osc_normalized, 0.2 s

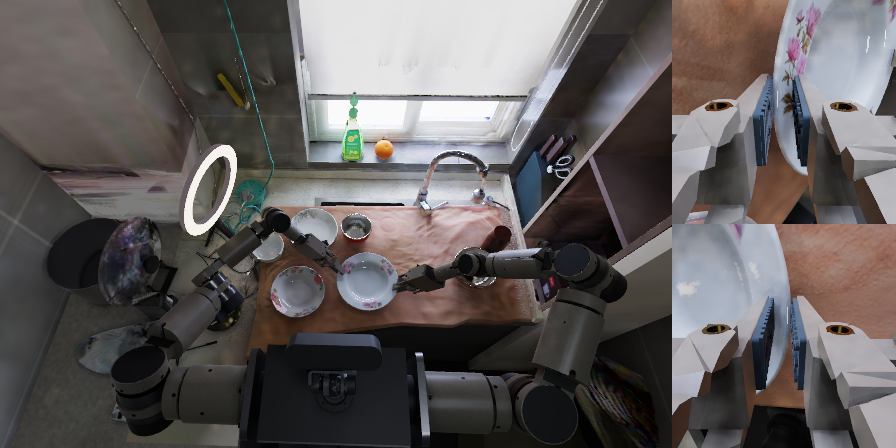R 364 -190 49, 11 47 -88, -23 -84 -48, 9. L 426 6 40, -25 -67 -70, -22 -66 72, 11. Camera -86 -21 1238, 50 3 -87, 3 -100 -2

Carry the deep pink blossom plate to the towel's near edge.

[-0.001, 0.006, -0.008, 0.000, 0.000, 0.000, 1.00, -0.002, 0.005, -0.009, 0.000, 0.000, 0.000, 1.00]
